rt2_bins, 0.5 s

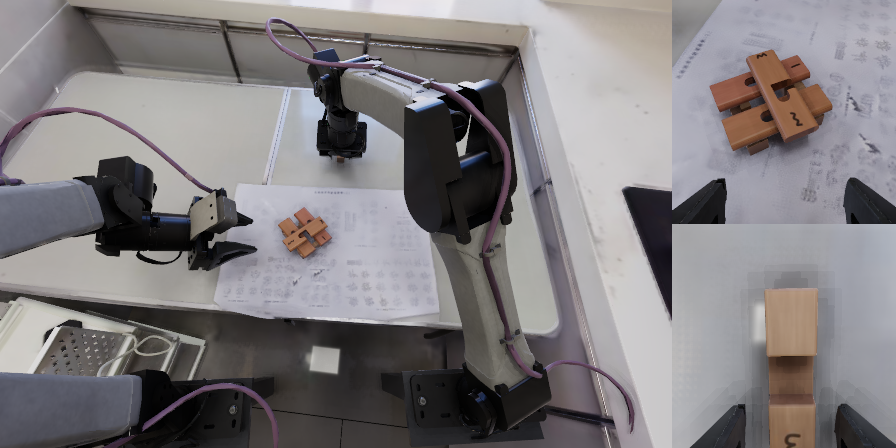R 497 -41 19, 23 -3 -97, -8 -100 1, 39. L 263 137 90, 17 -82 -54, -98 -21 1, 50. Camera 57 1 552, 44 -4 -90, -4 -100 3

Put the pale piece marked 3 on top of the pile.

0 128 128 128 128 128 128 242 128 128 128 128 128 128 112
